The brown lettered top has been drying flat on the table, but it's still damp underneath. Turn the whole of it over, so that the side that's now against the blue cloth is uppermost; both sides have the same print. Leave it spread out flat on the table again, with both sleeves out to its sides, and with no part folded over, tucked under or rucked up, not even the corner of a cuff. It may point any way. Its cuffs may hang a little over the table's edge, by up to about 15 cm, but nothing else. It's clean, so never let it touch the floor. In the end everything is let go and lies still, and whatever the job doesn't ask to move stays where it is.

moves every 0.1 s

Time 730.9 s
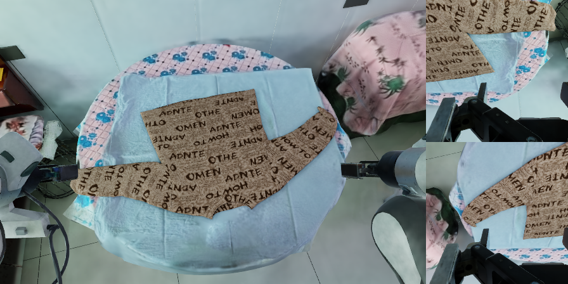C558 R596648323498588548400501494088e589606174 L412643319497585552400500495088e436607168

R500512509497505501500 L504513503497493498500
R500524518495510502500 L508525506495487496500
R500523518495510502500 L508524507495488497500
R500528524494513502491 L509529510494485496491
R501531527493515503491 L509532513494482495491
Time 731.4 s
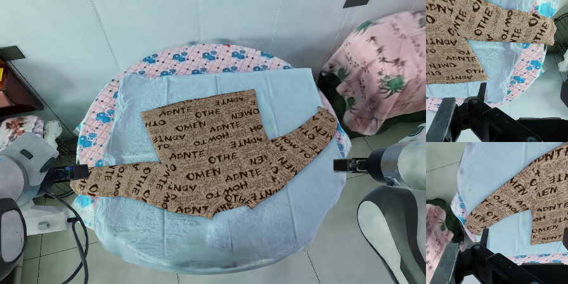C558 R595656328500590543400499504084e588600180 L414651319494588546402503481083e438604171

R501523522495512503492 L507525512496486496492
R501525524494513503496 L508529513495485495496
R500526527493515504500 L510532513494483494500
R499517523495512503500 L508525511495486495500
R499520527494513504495 L510528513495485495495
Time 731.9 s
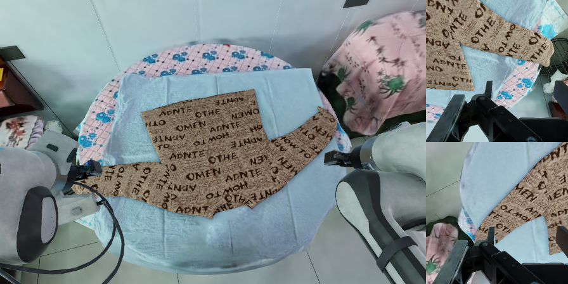C558 R596666334504593536402497518076e585591192 L417661321490592539407505464075e442599177

R499524530494515504495 L511531514494482494495
R499517525495512504500 L509524512496486495500
R499522528494513504500 L510528513495485494500
R499525531494515505500 L511531514494483493500
R499518526495512504500 L509524512496486494500
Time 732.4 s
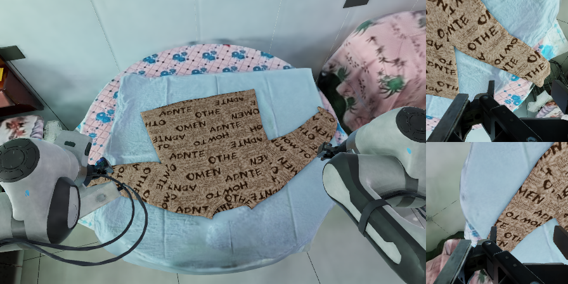C558 R596677342506596528406496534071e583583209 L421672324489595530417507445070e445592187

R499522529494513504492 L511527515495485494492
R498526532494515504492 L512530516494483494492
R498519527496512504492 L510522515495486495492
R498524529495513504495 L512526517494485494495
R498528530494514504495 L513529518494483493495
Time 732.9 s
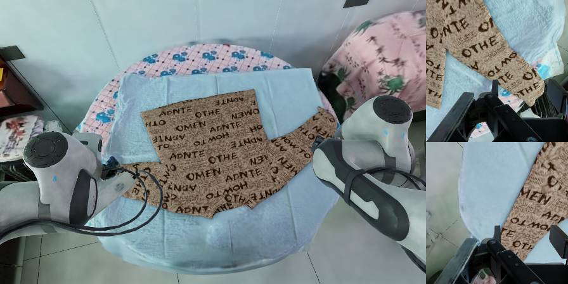C558 R596685348506598521411496546063e583579224 L424682325488597522428507431062e446587197

R498521525495512504495 L511523516495486494495
R498526526495512504500 L512529516495486494500
R499531527495513504500 L512535517495486493500
R499529524496512503500 L511533515496487494500
R498534524496511503493 L511538515496487494493
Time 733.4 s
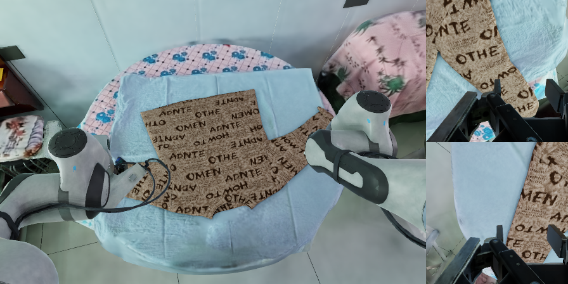C558 R595698355505599512420497560058e585579242 L427695328491599513443505418057e445582212

R498537524496511503493 L512541515496487494493
R499538523496511503493 L512542515496487494493
R500541523496511502500 L512545514495487494500
R500542523496511502500 L511547515495487494500
R501540523496510502500 L510545515495488494500
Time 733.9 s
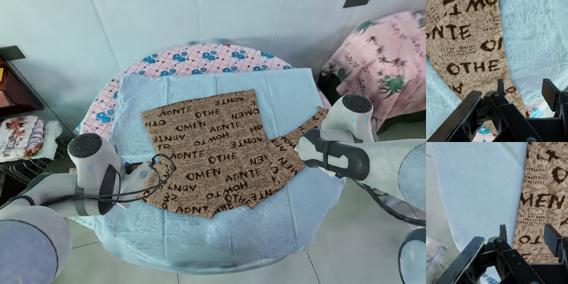C558 R595713360502600505428498569050e587582258 L430711330495600506457504410050e441580228

R501530519497508501500 L507534514496492496500
R502525518498507501494 L505530513497493497493
R502520516498506500494 L504525513498494498493
R502517514499506500494 L504522511498494498494
R502514513499505500500 L504519510499495498500
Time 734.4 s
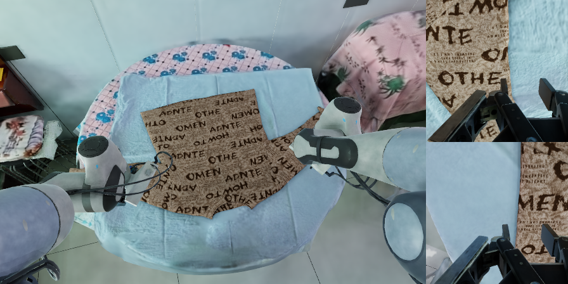C558 R594723364501600501433499574044e589586269 L432722331498600502465502406043e436580241

R502512512499504500500 L503516510499496499500
R503510511500504500500 L503514509499497499500
R503509511500504500500 L503512509499497499500
R503508510500504500500 L503511509
R502508510500504500500 L502511509500497500500
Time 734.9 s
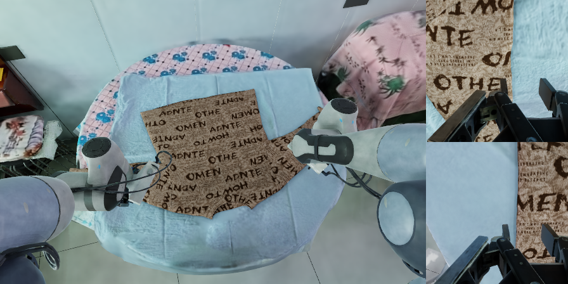C558 R594728365500600500435500576044e590589274 L433727332500600500470500405044e432581248

R502507510500503500500 L502511508
R502505509 L502508508
R502503508 L501505507
R502500507 L501503507
R502499506 L500501507
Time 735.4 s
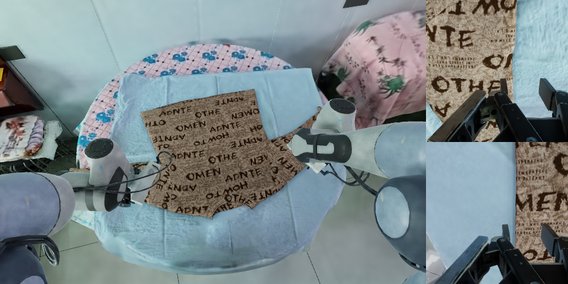C558 R594730367500600499436500577044e590590276 L433729332500600500471500404044e431581250

R502499505 L500501507
R501499503 L500501507
L500501506
L501502504
L501502502
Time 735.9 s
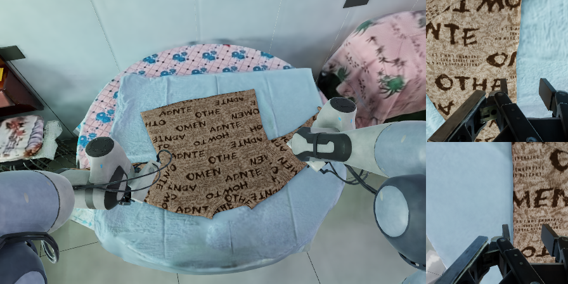C558 R595729368500600500437500578044e590590276 L433729334500600501471501404044e430582251

hold
hold
hold
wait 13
R500503499 L500501499
R500506499 L501504500499500500500
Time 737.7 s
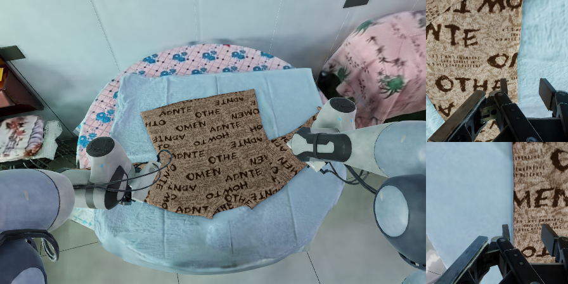C558 R595730368500600500437500578044e590590276 L433730334500600501471500404044e430582252

R500507499 L501506500
R500510499 L502509500
R500511500 L503511500
R500510501 L504513500
R500510501 L505515500
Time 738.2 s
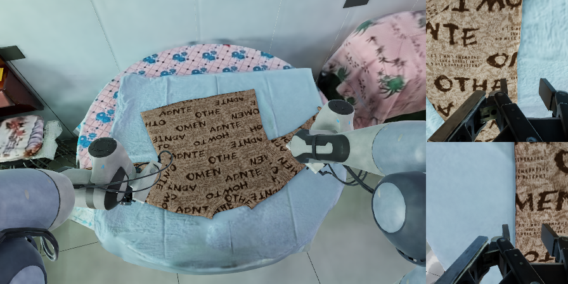C558 R595732367500600499437501578044e590591278 L433730334498600501471500404044e429582253

R500510501 L506516500
R500509501 L505516500
R500510501 L505516501
R500511501 L505516501
R500510501 L504515501
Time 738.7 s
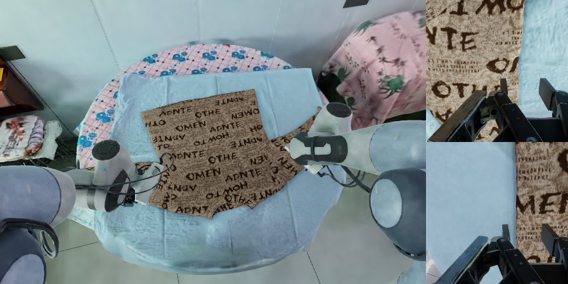C558 R594735367500600499437501578044e591593280 L434734334498600501471500404044e428583256

R500510501 L504516501
R500510501 L504516502
R500509501 L505515502
R500510501500501499500 L506516502
R500510501 L506516502
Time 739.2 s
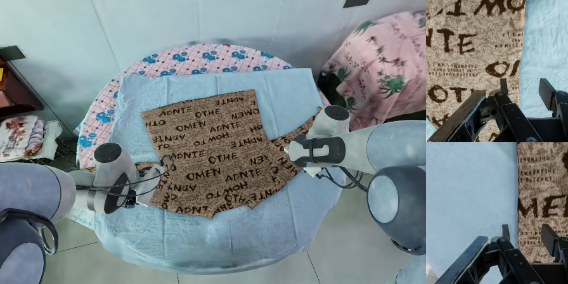C558 R594739366500600499438501578044e591594282 L434737334499600501471500404044e426584258

R500509502 L505515503
R500510503 L505516503
R500510504 L504516503
R500510504 L504516502
R500510504 L504516502
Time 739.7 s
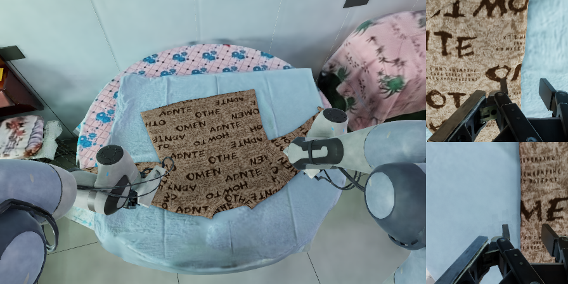C558 R594741366500600498438502578044e591595283 L435739334499600501471500404044e425585261

R499511504 L503517502
R499509504 L503516502
R499510504 L503516503
R500510504 L503517503
R500509504 L503516502
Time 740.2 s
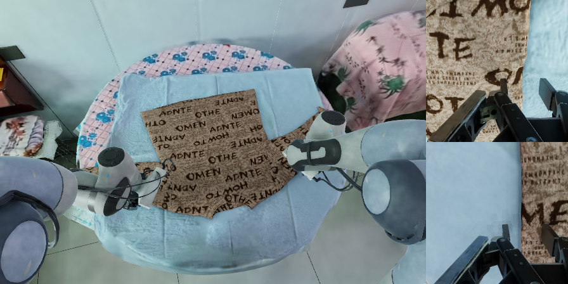C558 R594745366500600498438502578044e591597285 L435743334499600501471500404044e424587264

R500510504 L503516502
R500511503 L503517502
R500511503 L503516502
R500500500500500500500 L500500500500500500500
L500500500
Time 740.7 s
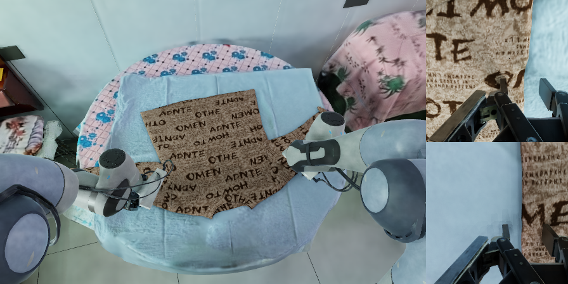C558 R594746366500600498438501578044e591597286 L435745334499600501471500404044e423588266

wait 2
R500501499 L500501500
R500502499
R500502499500500500460 L500502500500500500460
R500502499500500500460 L500502500500500500460
R500502499500500500460 L500501499500500500460
R501504495499500500473 L499503494498500500474
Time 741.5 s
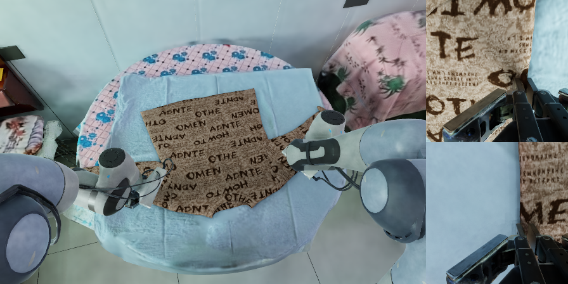C558 R594745368500600500438501578011e591597286 L435744336499600503471502404009e423588266

R500505493499500500489 L500504493498500500490
R499505494499500500491 L500504493498500500491
R499504494499500500491 L500504493498500500491
R499504495499500500491 L501504493
R499504495 L501504494
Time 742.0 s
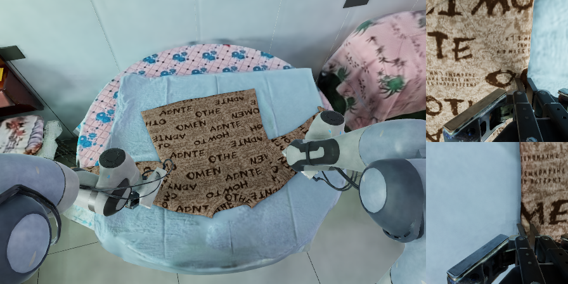C558 R595745368501600499438501578010e591597286 L435744335499600502471501404009e423588266

R499503495 L501503495
R499503495 L500503496
R499503496 L500502497
R499503496 L500502497
R499503496 L500502498
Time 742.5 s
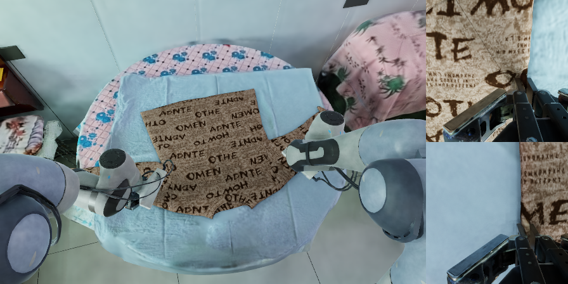C558 R594745367501600499438501578010e591597286 L435744334499600501471501404009e423588266

R499503496 L500502498
R499503496
R499503496
R500503496
R500503496
R500503496
R498486490496502505491 L498486498498501494491
R497470484493503509491 L495472496496501488491
R495451478490505514491 L491455495496501483491
R493434478489508517491 L486440498497500482491
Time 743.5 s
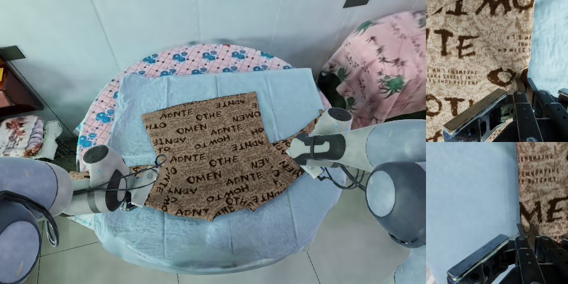C558 R595741362494599490440504580010e592594282 L435741330515599494473498404009e422586262

R491420482491510517491 L481427501498497483491
R490413484493512517491 L480420503499495484491
R489412483495514516491 L481417502500493486491
R489414481497515514491 L481418500501492488491
R489417478498516512491 L482420496501492491491
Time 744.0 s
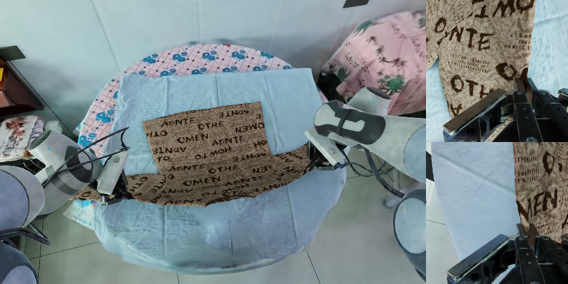C558 R592714353473594482453504588010e592586266 L430717328541591491482498402009e430581246

R489419475499516510491 L482422493501491493491
R489422469500518508491 L483423489502490495491
R490424465501519507491 L483424486503489497491
R491427459502519505491 L483425482503488499491
R491428456502518504491 L483426478503488500491
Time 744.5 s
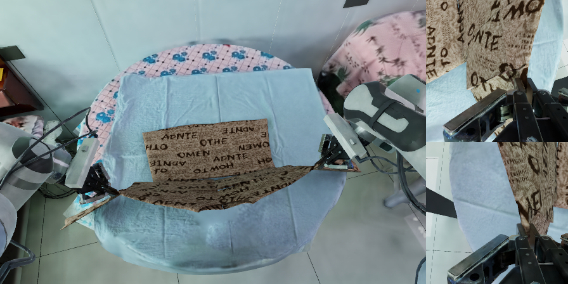C558 R589688342460590485471503596010e587580246 L427693322552585495493498400009e441580231

R492430452503517502491 L483428474502488502491
R491433450503517502491 L484430471502488503491
R492436447503515501491 L485433467502489504491
R492439445503513500491 L486436463502490505491
R493443442504510500491 L486440458501493507491
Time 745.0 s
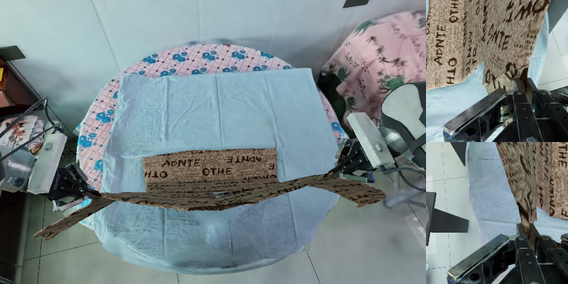C558 R587665324456589491487504599010e579581220 L424670311557582502503500400009e453583216

R493445441504508499491 L485444454500495508491
R493448438504507499491 L485447451499497508491
R494450437503506498491 L485447451499498508491
R495450437503505498491 L485445453498499508491
R495449439503504497491 L485444455498499508491
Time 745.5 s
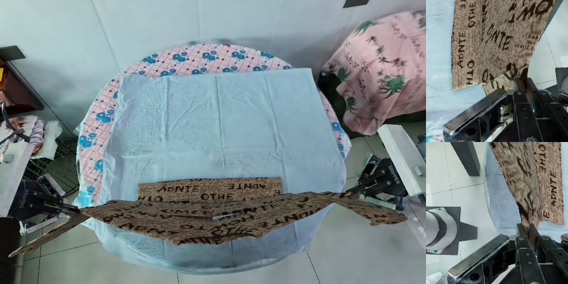C558 R585647303454588495493502600009e571589198 L423652295556582503502501400009e461589205

R496443447503504497491 L486438461498499508491
R497436456502503497491 L486433465498498508491
R499426474502503497491 L488426477498498508491
R501420489501502497491 L489422488497497508491
R502440498500501497491 L489442494497496508491
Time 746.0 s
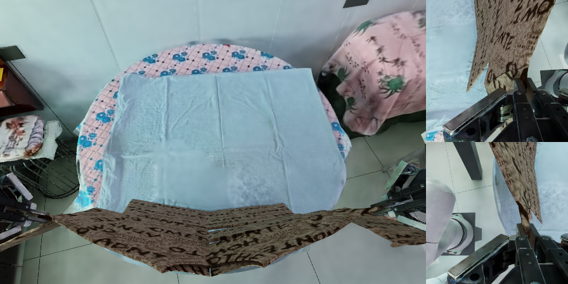C558 R584625289455589499497500600009e567595189 L422629286555583503500504400009e462591201

R501462503 L488464497496496507491
R501480505 L487483499496496505491
R500489505 L487492500495496504491
R499491504 L487494500495496504491
R499490502 L487493499495496505491
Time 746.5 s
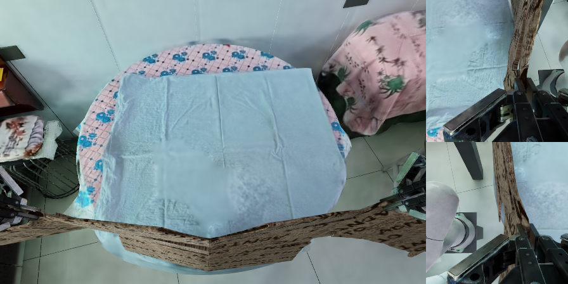C558 R585620290455589498497501600009e568593191 L421624286554584503501503400009e462590202

R498490501 L489493498496496505491
R498492501 L492494498498498504491
R498495501 L496496498499499503491
L499499499
hold
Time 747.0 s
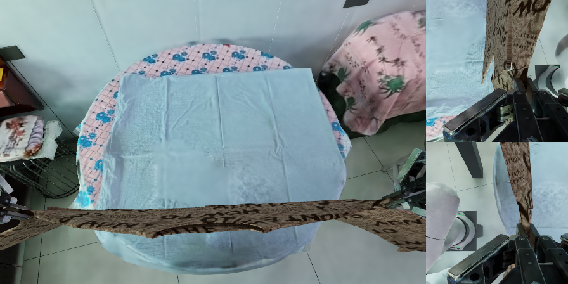C558 R584617290456590498496501600009e569593192 L419621286551586502503500400009e461589203

L501502500
L501502500
L501502500
L501502500
L501502500
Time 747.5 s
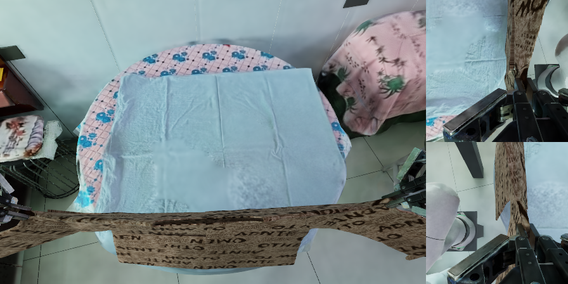C558 R584618290456590497496501600009e569593192 L419622286550586501503500400009e461589203

hold
hold
hold
hold
hold
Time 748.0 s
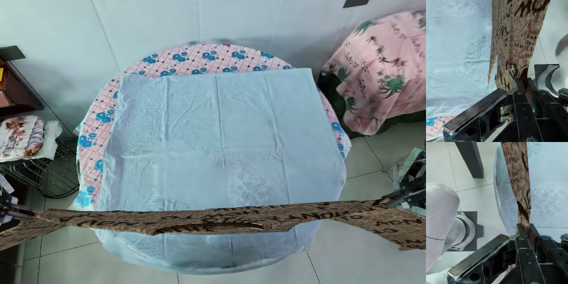C558 R584618290456590497496501600009e569593192 L419622286550586501503500400009e461589203

hold
hold
hold
hold
hold
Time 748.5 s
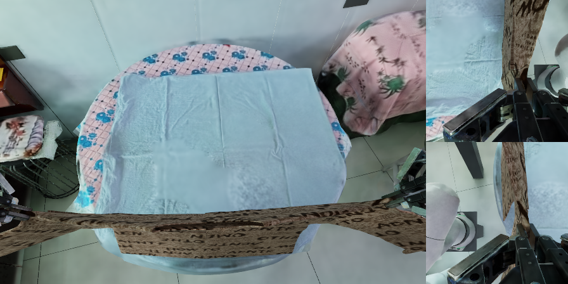C558 R584618290456590497496501600009e569593192 L419622286551586501503500400009e461589203

hold
hold
hold
hold
hold
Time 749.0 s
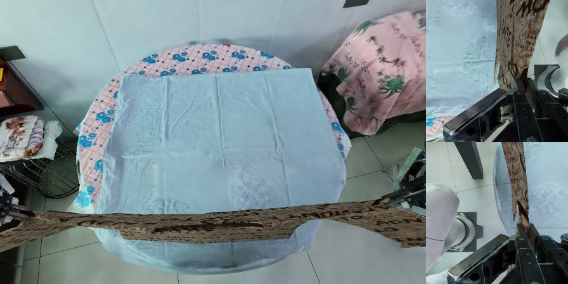C558 R584617290456590498497501600009e569593192 L419622286551586501503499400009e461589203

hold
hold
hold
hold
hold
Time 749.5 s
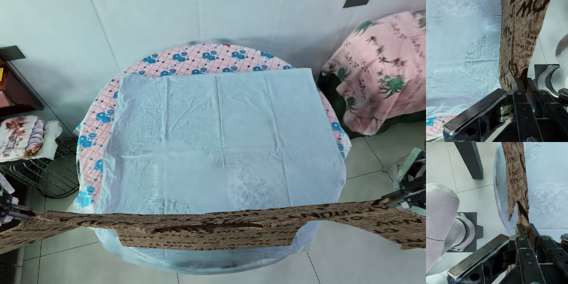C558 R584618290456590498497501600009e569593192 L419622286550586501503500400009e461589203

hold
hold
hold
hold
hold
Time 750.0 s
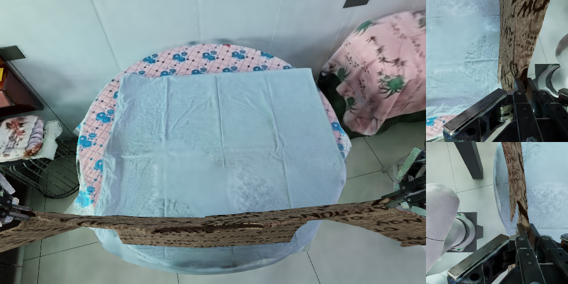C558 R584618290456590498497501600009e569593192 L419622285550587502503500400009e461590203

hold
hold
hold
hold
hold
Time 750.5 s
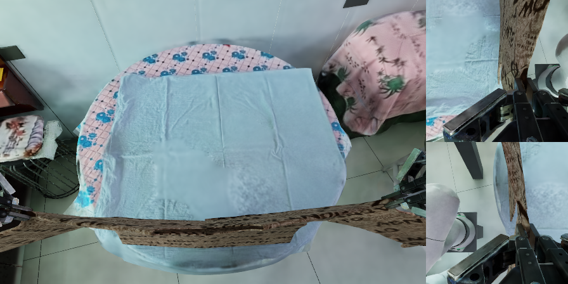C558 R584618290456590498497501600009e568593192 L419622285550587502503500400009e461590203

hold
hold
hold
hold
hold
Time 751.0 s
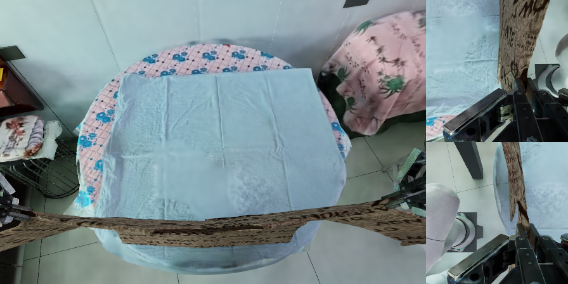C558 R584618290456590498497501600009e568593192 L419622285550587502503500400009e461590203

hold
hold
hold
hold
hold
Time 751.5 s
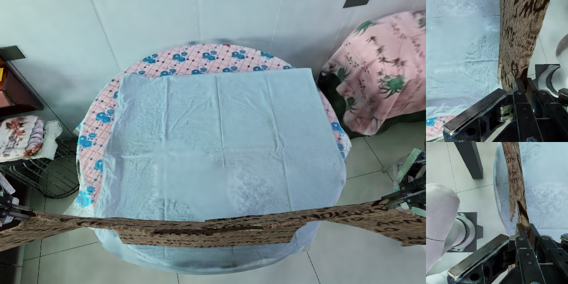C558 R584618290456590498497501600009e568593192 L419622286550586502503500400009e461590203

hold
hold
hold
R501509512501502500491 L499509512500498499491
R500518524501505500491 L499517524500495499491
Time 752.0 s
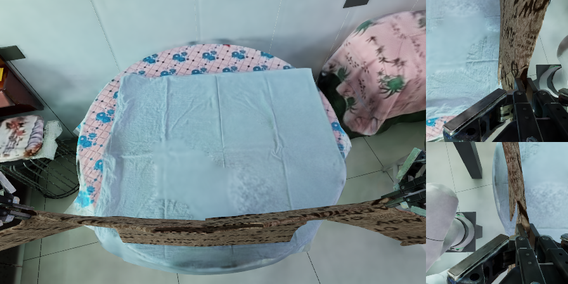C558 R584618291456590499497500600009e568593192 L419623287550586503503501400009e461589203

R499526533500506500491 L498525533499493500491
R497529539499508500491 L498529539498492500491
R497529543498509500491 L498529542497491499491
R497527544497509501491 L498527543497490498491
R497526544497509501491 L497527543497490498491
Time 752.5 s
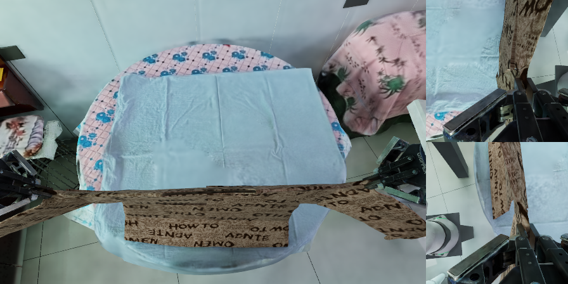C558 R584629305457590505507498600009e567591196 L419633301549587509513503401009e462588206

R496526544497510502491 L498527543497490498491
R496525543498510502491 L498527543497490498491
R496527541498511502491 L498528542497489498491
R496529540498511501491 L499530541497489498491
R496530538498511501491 L499531539497489498491
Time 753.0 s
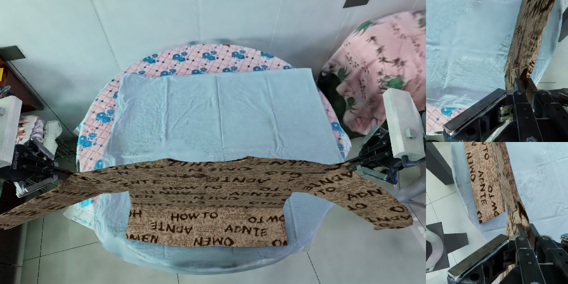C558 R584639320458590510520498598009e568587203 L418643316547587515526503403009e459586212

R495533537498511501491 L499533538497489498491
R495534536498511501491 L500535537497489498491
R495535535498510501491 L500535536497489498491
R495535535498509501491 L501536536497490498491
R495536535498509502491 L501536537498491498491
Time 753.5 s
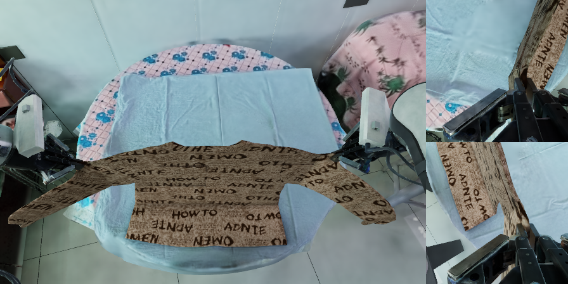C558 R583652332460590516532498595009e569585209 L417656329545587521538503408009e456584217

R495535535498509502491 L501535537498491498491
R495534538498507502491 L502534539498493498491
R496532540498505501491 L502532541497495498491
R496530542498503501491 L502530542497497498491
R495526546497502501491 L502527546498498498491
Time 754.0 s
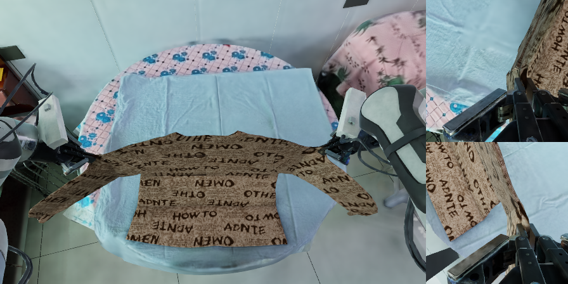C558 R582665345461590519540498592009e572581220 L417669340542587524546502411009e449581225

R496523549497502500491 L501522551498498498491
R496521552497501500491 L501519554498498499491
R496521553497501500491 L501518556497498499491
R496521554496501499491 L501519555497498500491
R496520553496501498491 L501520553496499501491
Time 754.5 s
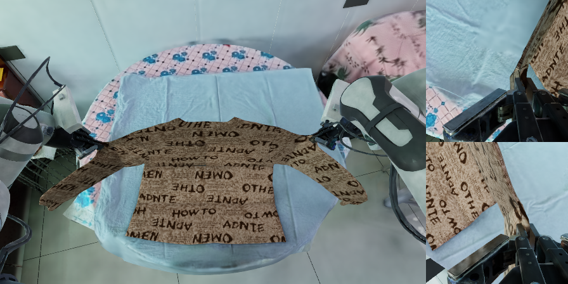C558 R581673360463591520543498590009e579579235 L416677356541588526550503413009e438580237

R496522553496501497491 L501522553496499502491
R496523553496502496491 L502524553495498502491
R497524552496502496491 L502525552496498502491
R497528551495503495491 L502528551495497504491
R496531550495503495491 L502531550495497505491
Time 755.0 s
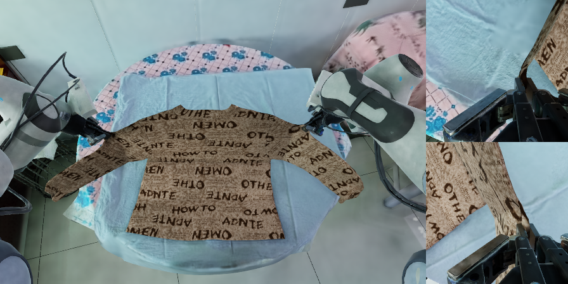C558 R581681376468593518547499588009e586581252 L416685371536590524554501416009e426582249

R496532549495503494491 L502532549495496506491
R496535548495504492491 L501534547494495507491
R496536547494504491491 L501536546494495508491
R496537546494504491491 L501536544493495509491
R497536547495503491491 L500536546494496509491
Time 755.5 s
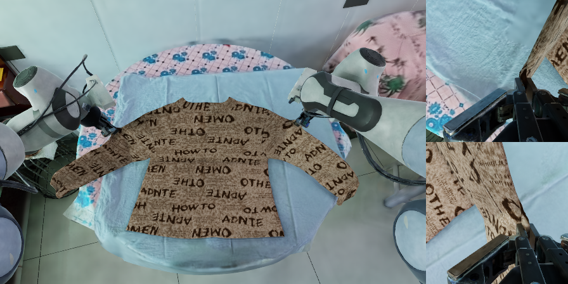C558 R580693389479597514552499585009e591587269 L416697383525595519560501420009e416587263

R498536549495502490491 L501535548494497509491
R498534549496501490491 L501533548494498509491
R498534550496499490491 L500533549495499509491
R499534550497498490491 L499533549494501509491
R500531545496498491491 L499531544494501509491
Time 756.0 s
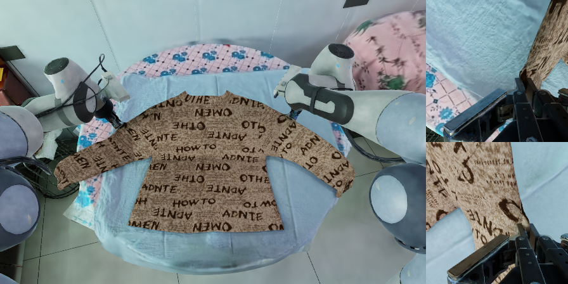C558 R579704404490599512553495585009e592596284 L415707397515598515562502422009e412597277

R500532543497496491491 L499531544495503509491
R501533543497495491491 L499533544496504509491
R501530538498495492491 L499530539497504508491
R501533538498495493491 L498532540497504507491
R501535539499494493491 L498534540498504507491
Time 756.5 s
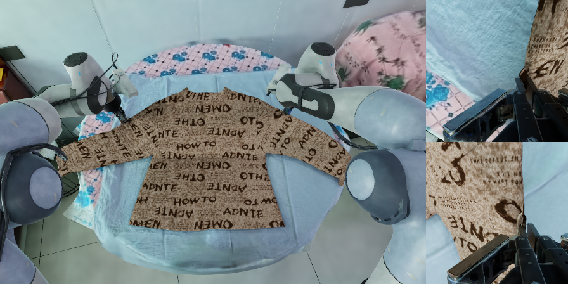C558 R579713418495599513548491587009e591608297 L415715408509599512558504419009e412608289

R501531533499495494491 L498529535498504507491
R502535534500494495491 L498532535499504506491
R502538535501493496491 L498535536499504506491
R503532529501493496491 L498530530499504505491
R503538529501494494491 L497535529498504507491
